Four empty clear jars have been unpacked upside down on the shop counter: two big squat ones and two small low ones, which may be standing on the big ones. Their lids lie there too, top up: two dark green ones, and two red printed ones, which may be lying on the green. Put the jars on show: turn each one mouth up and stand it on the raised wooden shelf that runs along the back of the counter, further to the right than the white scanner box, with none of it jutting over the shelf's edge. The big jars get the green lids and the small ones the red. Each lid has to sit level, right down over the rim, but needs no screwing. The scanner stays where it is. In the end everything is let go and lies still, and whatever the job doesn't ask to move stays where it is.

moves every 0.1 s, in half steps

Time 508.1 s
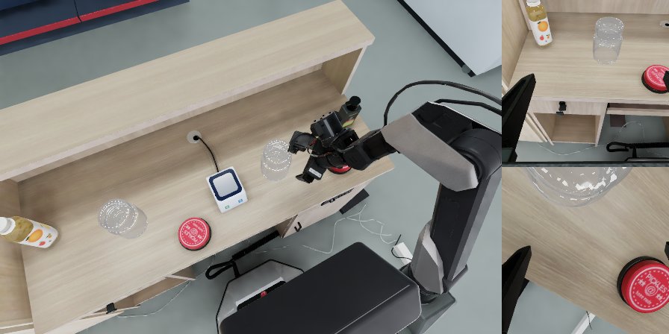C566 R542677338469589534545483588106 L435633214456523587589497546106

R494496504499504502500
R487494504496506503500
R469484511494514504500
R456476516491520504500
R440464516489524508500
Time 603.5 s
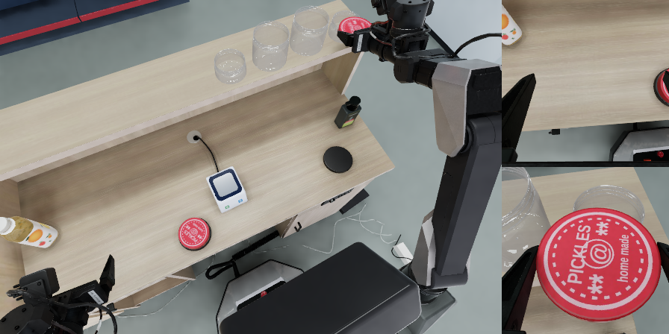C566 R572623409472538588595500530092 L415646262471558576593499536105

R497496501
hold
hold
hold
R498498521507498504490
R498498544513498505490
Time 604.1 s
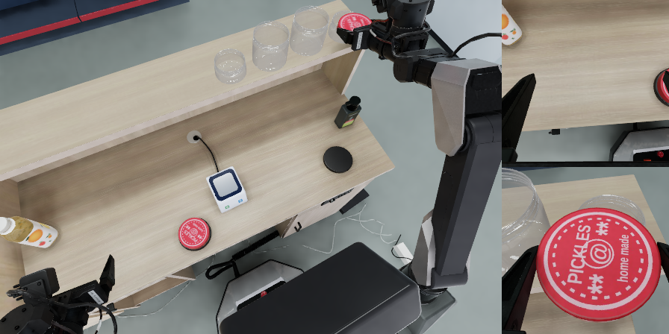C566 R571620412470533589595499532092 L415646262471558576593499536105

R501510559517500506490
R503522564516502508490
R503530555512502506490
R504532545509502505490
R504532527
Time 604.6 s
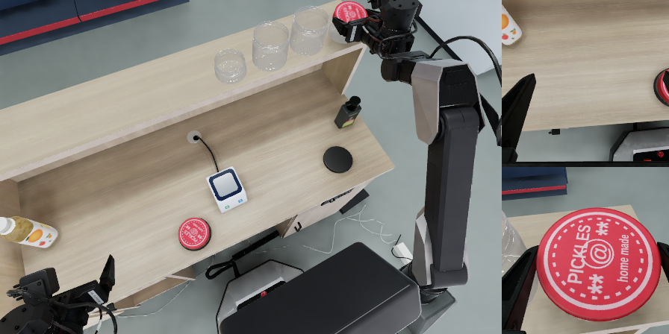C566 R570623424469521593595500532092 L415646262471558576593499536105

R503528515
R503524508
R501514507
R500510509
R500506513
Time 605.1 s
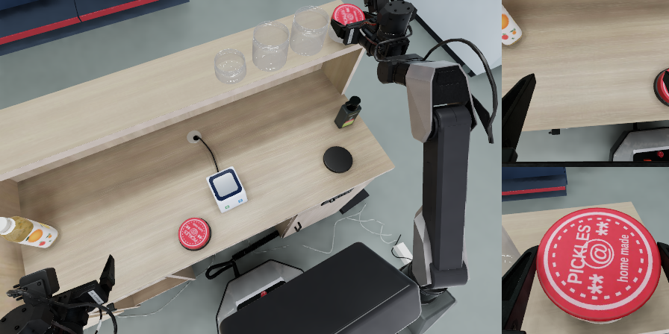C566 R571626426469520593595500532092 L415646262471558576593499536105

R502506514
R501504516
R501506512494500499490
R501506507488500496490
R502506505482502495490
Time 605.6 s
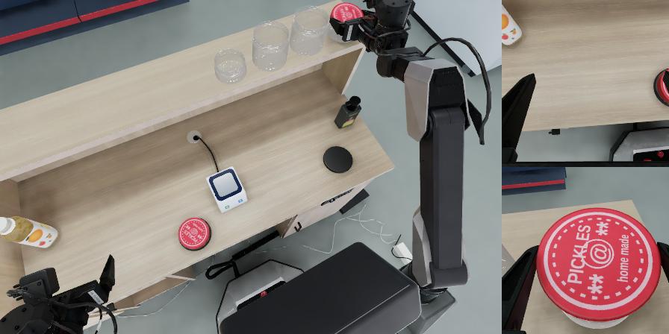C566 R570627429469526592595501531092 L415646262471558576593499536105

R500502504482502495490
R500502504485500494490
R501508503485500494490
R501514503490500497490
R501516503
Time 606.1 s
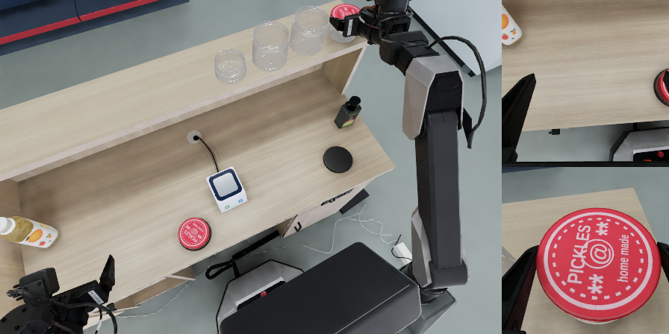C566 R570628429471536588595501531092 L415646262471558576593499536105

R500520500
R500520500
R501518498
R501510498
R501506498498500499515
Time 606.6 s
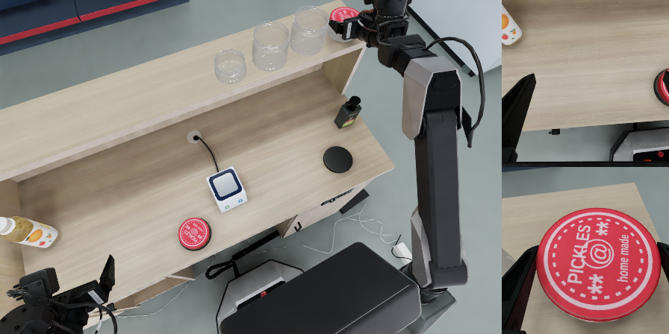C566 R570630430471536588595500531092 L415646262471558576593499536105

R503504499498500499515
R500504500498502499513
R500506500
hold
hold
hold
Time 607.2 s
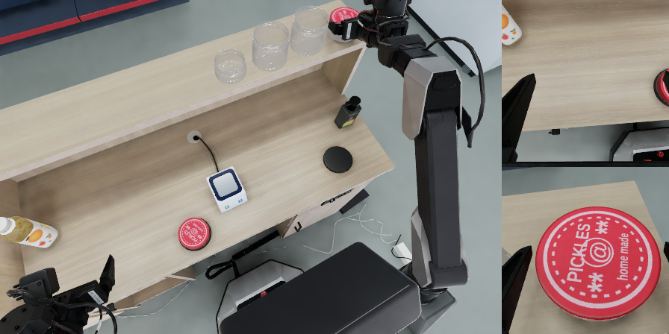C566 R571630429471537588595500531105 L415646262471558576593499536105

hold
hold
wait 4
R502496492
R506490485
R513476462
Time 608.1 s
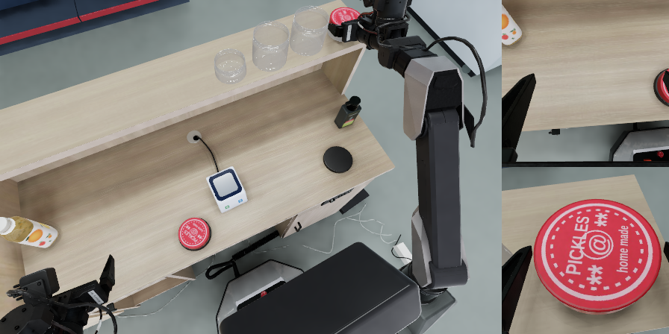C566 R571631429471538588595500531105 L415646262471558576593499536105

R519458445
R520456431498502504500
R520460427496506507500
R508490437487512511500
R499514450479518514500
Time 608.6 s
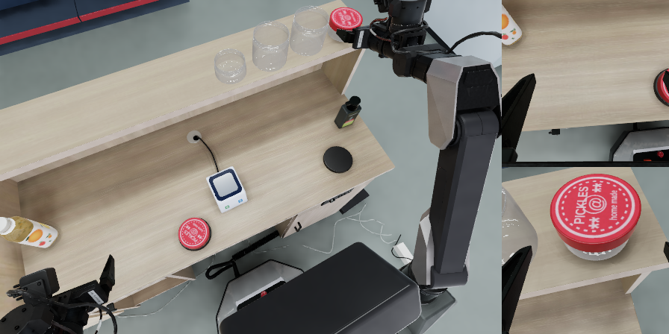C566 R575627414475542587597508524105 L415646262471558576593499536106

R491534460475522514500
R482552461472524515500
R483556460472526515500
R483556455470526514500
R486550452472528510500
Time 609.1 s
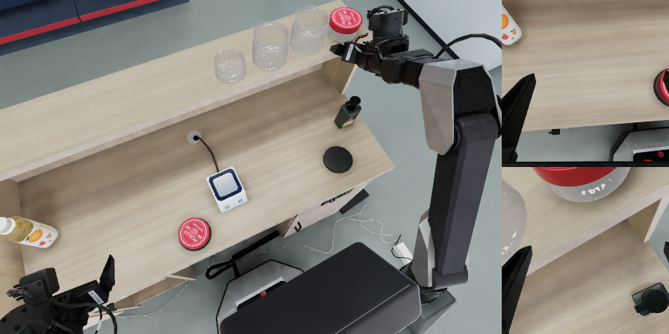C566 R572640404489560579597524496105 L415646262471558576593499536106

R485548450475528510500
R486548443476528508500
R491548439475530505500
R494542434476532503500
R494540432479532501500
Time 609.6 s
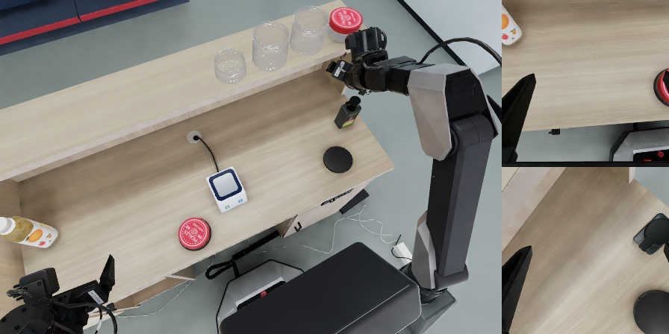C566 R571651391506574567590525463105 L415646262471558576593499536106

R496524455487518500500
R497522453487518498500
R503524441487530495500
R499520450488520496500
R496530455490516493500
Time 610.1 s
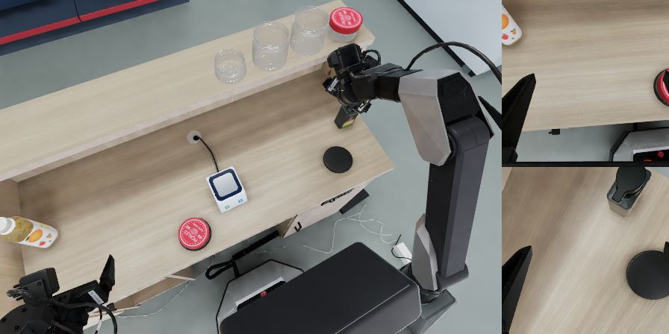C566 R571657379520580556581519444105 L415646262471558576593499536106

R504542453492526489500
R502542456491520491500
R498556461490516488500
R504564462495520484500
R500572460493520483500
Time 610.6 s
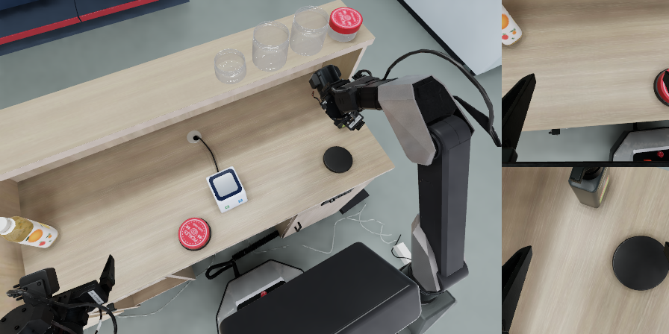C566 R572667371539579548569510428105 L415646262471558576593499536106

R500576455492518480500
R501574458498516479500
R501570458499514479500
R501570454501512476500
R501570449506510471500
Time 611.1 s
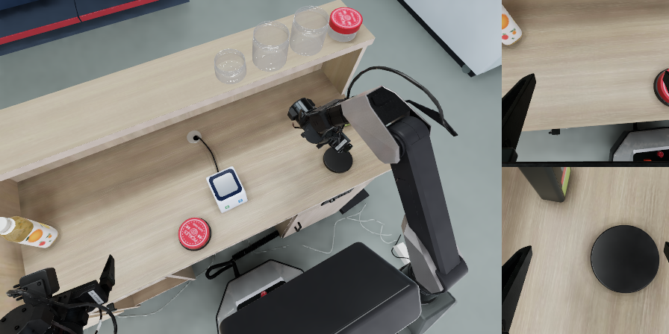C566 R572682362559568543558502418105 L415646262471558576593499536106

R500562453503508477500
R500556453506504476500
R500546460510502476500
R500542462508498480500
R501532471503498486500
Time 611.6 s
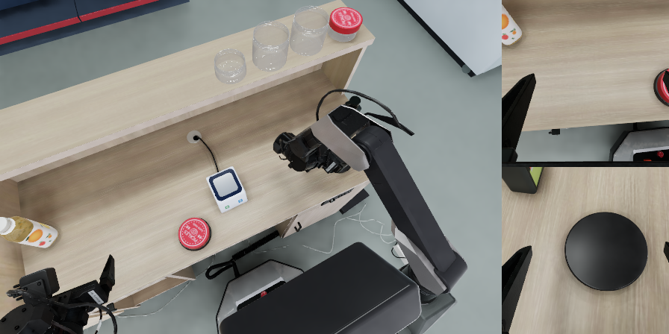C566 R572692353572552546555499416105 L415646262471558576593499536106

R501524476504498488500
R499518479508498488500
R498518479507496490500
R499518479503496490500
R502516483505498491500
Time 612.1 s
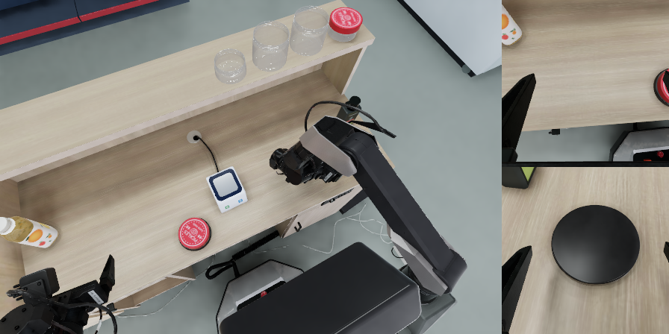C566 R571696349575543551556500417105 L415646262471558576593499536106

R502512487504498493500
R500512487504496493500
R499510488505496494500
R497510489505496496500
R500508491
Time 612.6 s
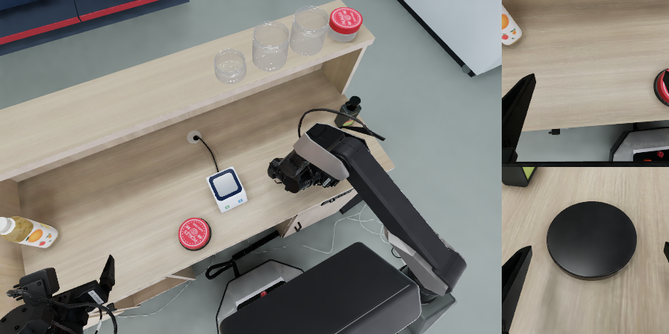C566 R571697347575538554558501419105 L415646262471558576593499536106

R503504495
R504500497
R504500497
hold
hold
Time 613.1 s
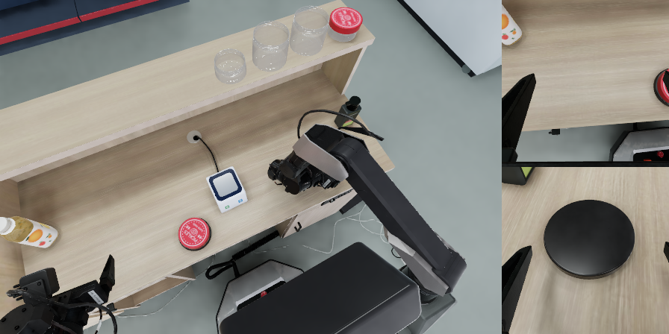C566 R571698346575537555559501419105 L415646262471558576593499536106

hold
hold
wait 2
R504510506
R508518511
R519534521
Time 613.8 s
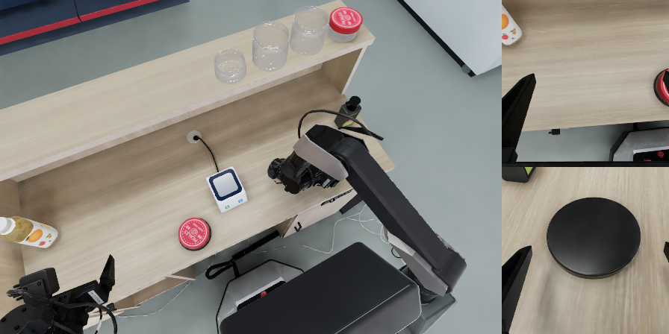C566 R571700348574538555559502419105 L415646262471558576593499536106

R531544527
R540540527
R544530525
R534516517
R523508512
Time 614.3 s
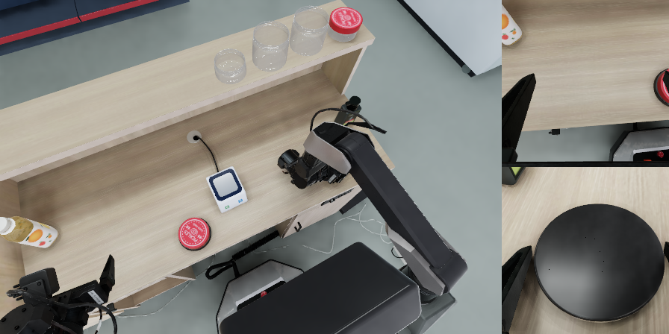C566 R579707354575537555559501419105 L415646262471558576593499536106

R512504504
R504504500
R502502501498500499460
R500502500498500499460
R500502500499500502460
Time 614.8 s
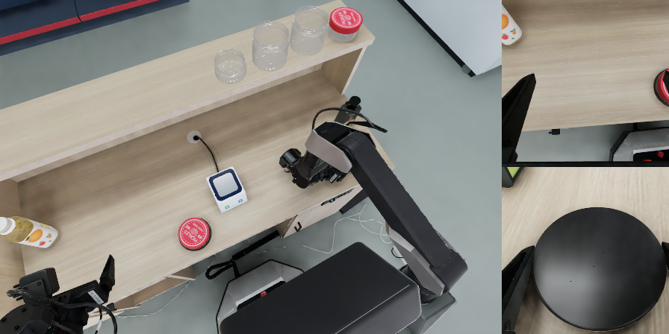C566 R580707354575537555559501419100 L415646262471558576593499536106

R501502498499500502460
R500502500500500500460
hold
hold
R500490500
R500480500
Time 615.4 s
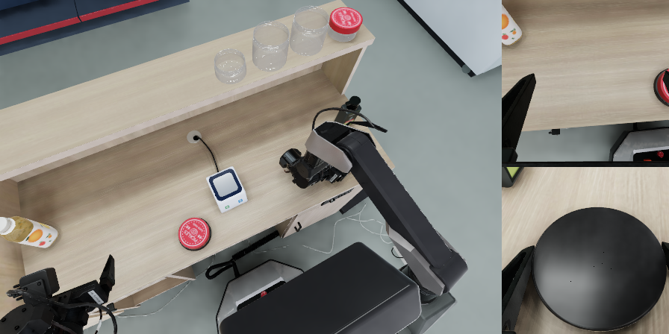C566 R580706354575537555559500419100 L415646262471558576593499536106

R495458511495500504490
R490438520493498510490
R482422540489494517490
R475418553486490522490
R470410563487484525490
